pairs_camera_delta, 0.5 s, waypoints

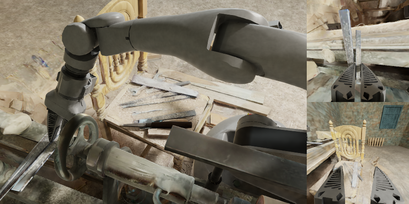R 290 -214 1085, -86 -3 50, 37 -72 59, 119. L -278 108 784, -38 77 51, 86 50 -11, 19. Camera 981, 0 -64 -77

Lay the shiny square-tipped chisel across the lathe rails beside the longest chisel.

R: grip=+1 | L: position x=-2 y=+7 z=+4 rotation rx=+0.3 ry=+0.1 rz=+0.2 grip=-19
